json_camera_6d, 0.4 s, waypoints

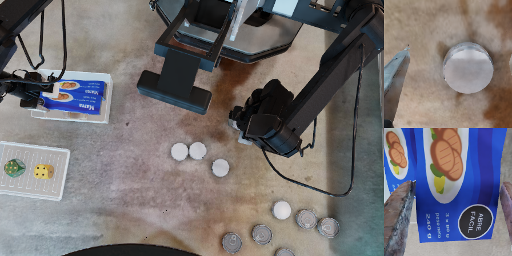R -465 -96 1027, 26 21 94, -5 98 -20, 69. L 177 -6 1086, -7 43 90, -97 -24 3, 89. Camera 1144, 0 -17 -99
{"right": {"position": [-0.465, -0.096, 1.027], "rotation": [0.964, -0.009, -0.264, -0.047, 0.978, -0.204], "gripper": 0.069}, "left": {"position": [0.177, -0.006, 1.086], "rotation": [-0.231, 0.872, -0.431, -0.970, -0.240, 0.034], "gripper": 0.089}}

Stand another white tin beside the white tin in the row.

{"right": {"position": [-0.478, -0.111, 1.039], "rotation": [0.953, 0.015, -0.301, -0.069, 0.983, -0.167], "gripper": 0.031}, "left": {"position": [0.172, -0.025, 1.092], "rotation": [-0.276, 0.867, -0.415, -0.958, -0.284, 0.043], "gripper": 0.090}}
